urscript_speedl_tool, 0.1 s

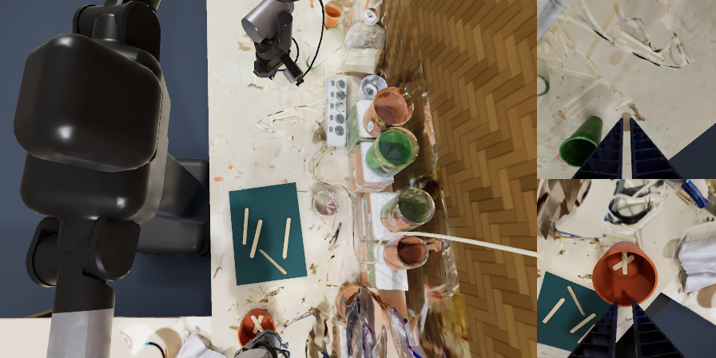R -33 934 -244, 0 100 0, -81 0 -59, 20. L 11 979 523, 6 100 -7, -73 0 -68, 10. Camera 1102, 0 98 19, 100 0 0

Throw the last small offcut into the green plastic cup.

speedl(in_tool([0.000, 0.000, 0.000, 0.00, 0.00, 0.00]), a=5) # right
rq_move(206) # right
speedl(in_tool([-0.190, -0.189, -0.018, -0.02, -0.25, 0.03]), a=5) # left
rq_move(255) # left
